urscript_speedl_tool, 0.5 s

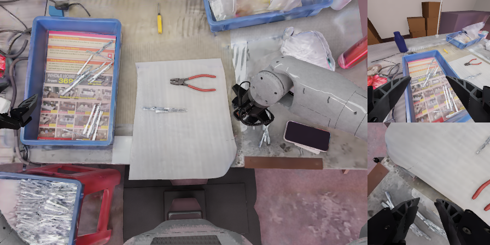R 190 815 200, -14 99 -10, -62 0 78, 38. L -413 619 207, 28 57 77, 94 1 -35, 79. Camera 866, 0 98 21, 100 0 0

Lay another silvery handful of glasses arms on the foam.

speedl(in_tool([-0.042, -0.039, -0.003, 0.04, 0.02, -0.23]), a=5) # right
rq_move(130) # right
speedl(in_tool([0.000, 0.000, 0.000, 0.00, 0.00, 0.00]), a=5) # left
rq_move(0) # left
